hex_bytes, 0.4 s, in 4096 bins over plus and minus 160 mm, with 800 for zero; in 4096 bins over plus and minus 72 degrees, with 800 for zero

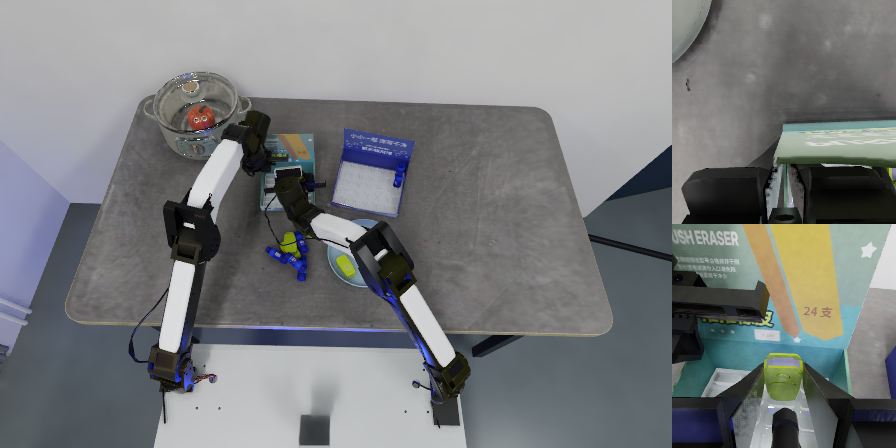R -101 916 652, -12 37 92, 99 0 13, 31. L -195 923 670, 0 94 34, 100 -1 2, 2. Camera 981, 2 88 47, 100 -2 0

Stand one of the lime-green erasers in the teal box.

7A87F881B800800800CB7800800800800800800FF5
